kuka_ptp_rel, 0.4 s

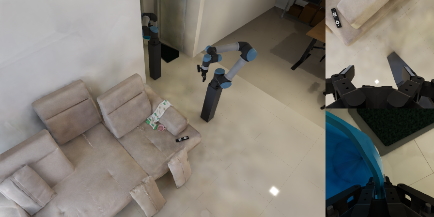R joints 47 0 55 -152 -89 80, -427 -1266 328, -7 -10 -99, 53 84 -12, 8. L joints -205 -117 116 -88 -90 17, 324 599 1023, -1 0 -100, -66 -75 0, 85. Camera 1811 1575 2677, -42 -46 -79, -74 67 1

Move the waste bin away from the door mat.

R: PTP_REL {A1 -0.01, A2 -0.11, A3 0.22, A4 -0.12, A5 0.00, A6 -0.01}
R: GRIP(0.3)
